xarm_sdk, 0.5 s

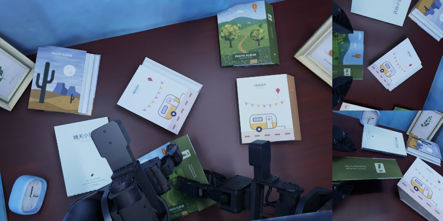R 150 -4 79, 42 70 -59, 13 -68 -72, 46. L 209 63 189, 33 -16 -93, 19 -96 23, 78. Camera 166 45 950, 18 -4 -98, -24 -97 0
right.set_servo_cartesian([149.5, -4.3, 79.3, -129.2, -22.0, -13.8])
right.set_gripper_position(372)
left.set_servo_cartesian([209.1, 63.5, 188.6, 166.4, -16.4, 14.9])
left.set_gripper_position(627)

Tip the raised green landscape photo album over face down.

right.set_servo_cartesian([157.6, -13.9, 56.4, -129.0, -22.1, -13.8])
right.set_gripper_position(764)
left.set_servo_cartesian([209.0, 65.4, 188.7, 166.6, -16.5, 14.8])
left.set_gripper_position(633)
